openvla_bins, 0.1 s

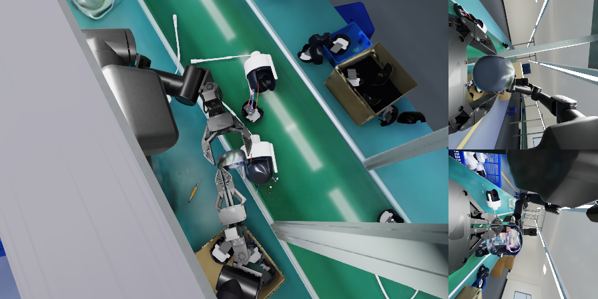R -7 69 823, -25 -94 24, 95 -28 -10, 3. L 25 47 800, 25 93 -27, -95 29 10, 103. Camera 1206, 0 -24 -97

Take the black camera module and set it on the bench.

128 128 128 128 128 128 0 128 128 128 128 128 128 245
